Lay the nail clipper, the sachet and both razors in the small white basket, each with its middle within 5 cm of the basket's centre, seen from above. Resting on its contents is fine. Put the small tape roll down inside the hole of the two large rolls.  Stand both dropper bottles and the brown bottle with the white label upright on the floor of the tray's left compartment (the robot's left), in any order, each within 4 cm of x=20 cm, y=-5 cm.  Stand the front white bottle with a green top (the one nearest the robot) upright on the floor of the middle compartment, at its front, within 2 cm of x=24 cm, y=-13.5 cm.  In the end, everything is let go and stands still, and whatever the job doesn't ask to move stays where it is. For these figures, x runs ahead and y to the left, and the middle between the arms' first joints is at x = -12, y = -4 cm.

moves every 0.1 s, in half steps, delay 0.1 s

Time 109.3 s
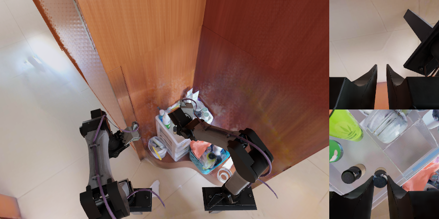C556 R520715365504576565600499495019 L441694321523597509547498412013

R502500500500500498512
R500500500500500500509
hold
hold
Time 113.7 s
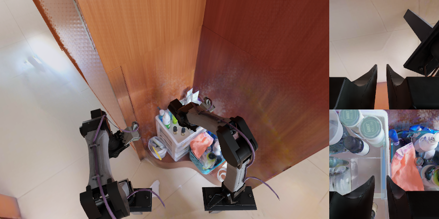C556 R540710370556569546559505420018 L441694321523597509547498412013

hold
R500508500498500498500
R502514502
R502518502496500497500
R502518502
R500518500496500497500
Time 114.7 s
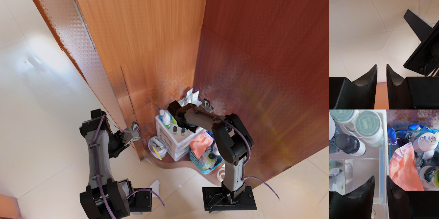C556 R540715370558569543559501419018 L441694321523597509547498412013

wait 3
R498504502
R498508502
R498510502498500498500
R498512498
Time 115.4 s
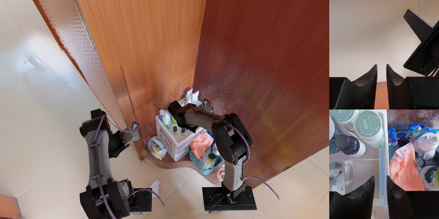C556 R540716370558569543559501419018 L441694321523597509547498412013

R498512500
R498508500498498498500
R496508501
R498508500
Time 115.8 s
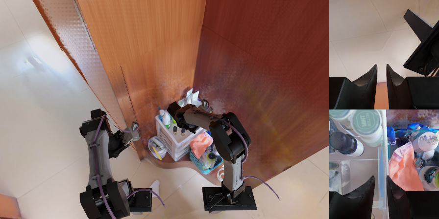C556 R540718370559569542559499419018 L441694321523597509547498412013

R498510500
R498514500496498499500
R500500500500500500500
hold
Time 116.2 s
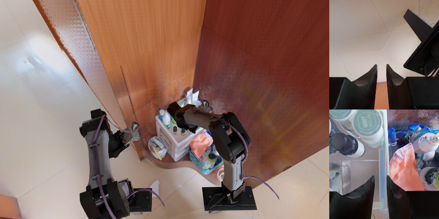C556 R541718370560568542559499419018 L441694321523597509547498412013

hold
hold
R500500500500500500482
R500500500500500500482
R494502501501500504492
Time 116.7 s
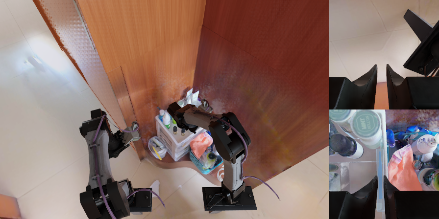C556 R541718370561567542559498419009 L441694321523597509547498412013

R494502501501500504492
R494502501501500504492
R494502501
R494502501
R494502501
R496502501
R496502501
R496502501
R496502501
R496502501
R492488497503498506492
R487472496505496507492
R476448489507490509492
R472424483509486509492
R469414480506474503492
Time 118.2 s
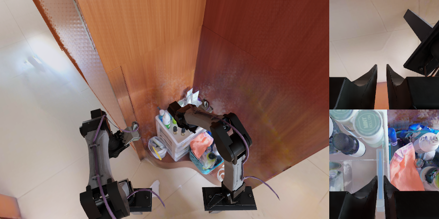C556 R540716370558569544559502420009 L441694321523597509547498412013

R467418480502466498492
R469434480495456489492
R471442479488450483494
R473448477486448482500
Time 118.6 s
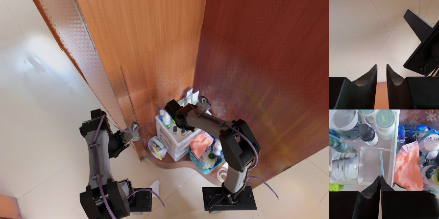C556 R534706368549569553571504430000 L441694321523597509547498412013

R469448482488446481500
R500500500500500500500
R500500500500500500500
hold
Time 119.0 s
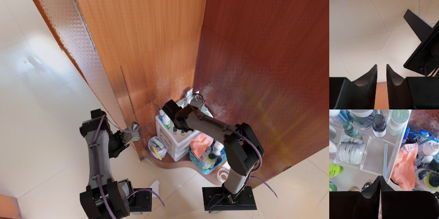C556 R531703367543569558581498442000 L441694321523597509547498412013

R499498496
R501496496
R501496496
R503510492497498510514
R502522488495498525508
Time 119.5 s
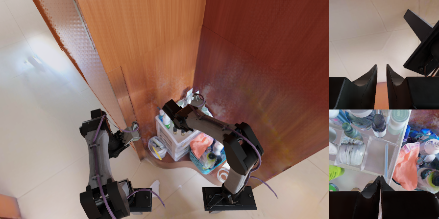C556 R530704367542570558581500441001 L441694321523597509547498412013

R507526479492496531508
R505514479492496533500
R501506480494494529500
R500500482494494519500
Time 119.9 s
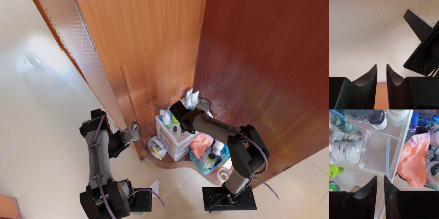C556 R531710366531577556579512439010 L441694321523597509547498412013

R500502482494492515506
R498500486496494517506
R502502488496494517500
R502502486496494519500
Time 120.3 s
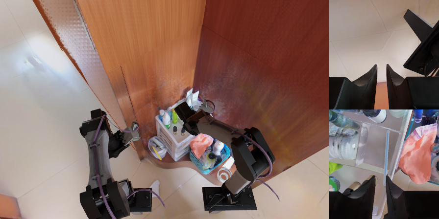C556 R531713365523581553577518439016 L441694321523597509547498412013

R500500486498494514500
R500494488499494508500
R499488492501494504500
R501486494
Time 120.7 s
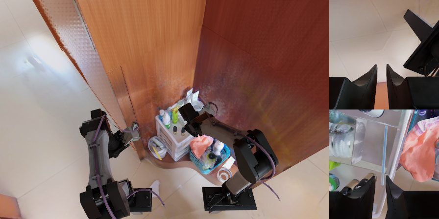C556 R530715363516584552576523439016 L441694321523597509547498412013

R501486496
R503484496
R504484498
R504484498
R504484498
R504484498
R504484498
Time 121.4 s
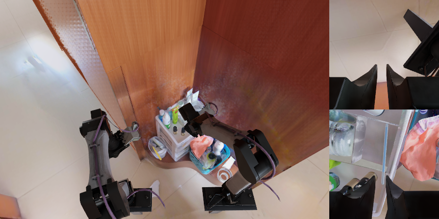C556 R530715363515584552576524439016 L441694321523597509547498412013

R504488498
R504494498
R503500496
R505502495
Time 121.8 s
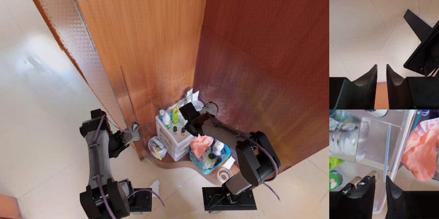C556 R530713363514583554577525441016 L441694321523597509547498412013

R503502496
R503502496
R504500498
R504500498
R504500498
R504500498
R503500496
R503500496
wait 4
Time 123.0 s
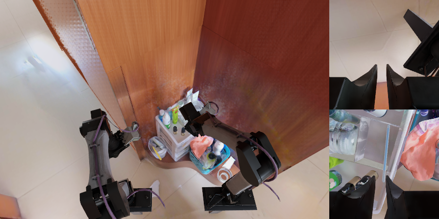C556 R530713363514583553577524441016 L441694321523597509547498412013

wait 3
R500510502498500498500
R500516502
R500522502496500497500
R500528502494500497500
R499532504494500497500
R499534504494500497500
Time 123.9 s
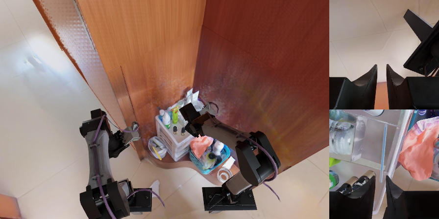C556 R531714362515584552577523441016 L441694321523597509547498412013

R499532504494500497500
R499526504494500497500
R497522504
R497516504
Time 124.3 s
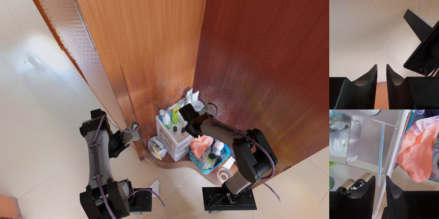C556 R531717362517585550578520440016 L441694321523597509547498412013

R497514504
R495512505
R495512505
R495512505
R495512507
R495512505
R495510507
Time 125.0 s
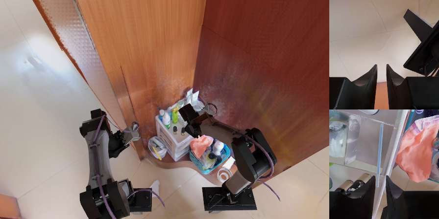C556 R531718362517585550578519440016 L441694321523597509547498412013

R495506507
R495506507
R495506507
R495506507
R495506507
R495504505
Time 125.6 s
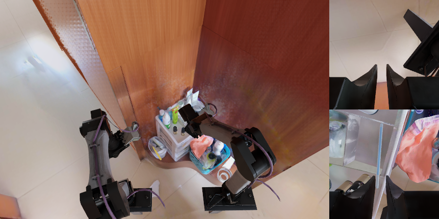C556 R531719362517585549578519440016 L441694321523597509547498412013

R497500504
R497496504
R497496504
R497496504
R497496504
R497496504
R497496504
R497496504
R497496504
R493494507502500502500
R491494509504500503500
R491494509504500503495
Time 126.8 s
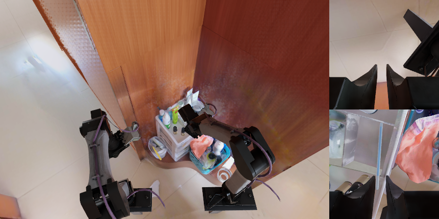C556 R531719363517585549578519440016 L441694321523597509547498412013

R493494507502500502495
R495494505502500502493
R493496505502500502494
R493496505502500502495
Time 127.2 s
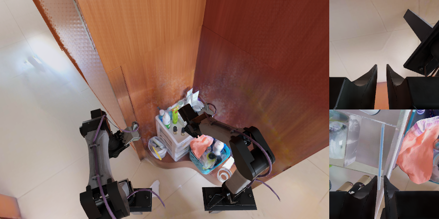C556 R531719363517585550578519441007 L441694321523597509547498412013

R493496505502500504495
R494496503
R494496501
R496498501
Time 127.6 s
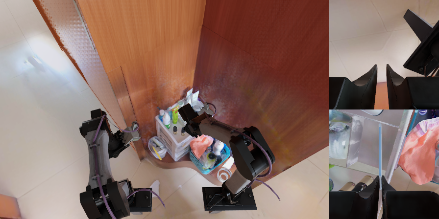C556 R530719364516585550578520441003 L441694321523597509547498412013

R496498501
R496498501500502502505
R496498501
R496498501
R496498501
R496498501
R496498501
R496498501
R496498501
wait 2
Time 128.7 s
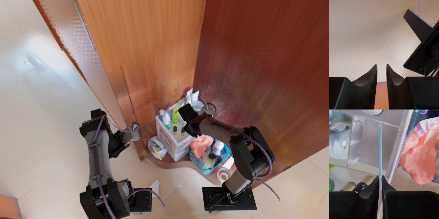C556 R530719364516585550577521440003 L441694321523597509547498412013

hold
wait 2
R502486498502498500500
R500472498506498503500
R499448494511498505500
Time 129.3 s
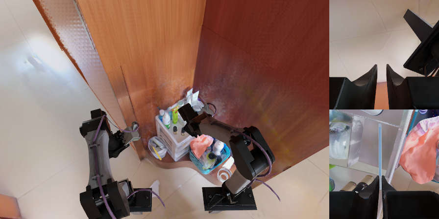C556 R530719364516585550577521440003 L441694321523597509547498412013

R501422490517496506500
R498412486518490500500
R494414483517486492500
R491430477513478478500
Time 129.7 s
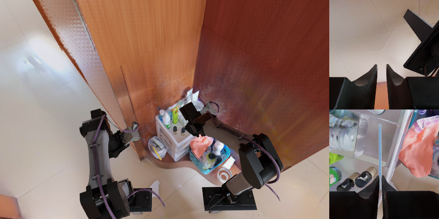C556 R530710361514583553578524442003 L441694321523597509547498412013

R491442475512474466500
R489450477511470462500
R487452479513468462500
R483464478514462468500
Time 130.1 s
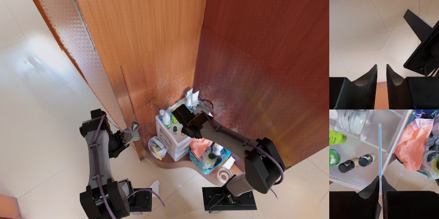C556 R527703355518580557588513455003 L441694321523597509547498412013

R479476474515458472500
R474484471513454476500
R474492467513452478500
R479504460511452476500
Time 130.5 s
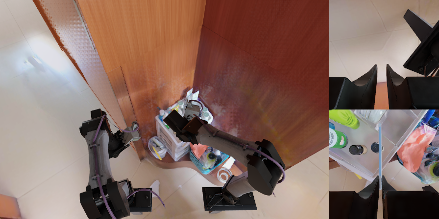C556 R519699352512575565597505477003 L441694321523597509547498412013

R481512458509450477500
R479512458509450477500
R479512458509450477500
R479512458509450477500
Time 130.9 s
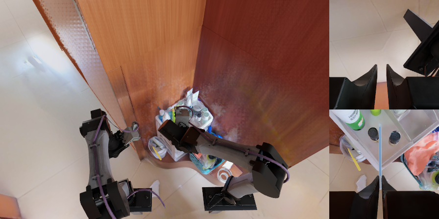C556 R511699346499572570600499502003 L441694321523597509547498412013

R479514458509450477500
R475522465507450477500
R474532469507450479500
R474556485506456481500
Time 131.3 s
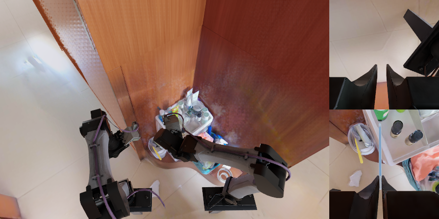C556 R504700341486568572596492527003 L441694321523597509547498412013

R475578495503460479500
R486586498499466478500
R490594499497468478500
R487592506498472482500
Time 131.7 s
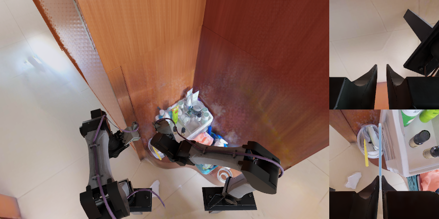C556 R496708342475566571589488543003 L441694321523597509547498412013

R483596510498472482500
R502578504498480482500
R505578505498482484500
R498578512498484488500
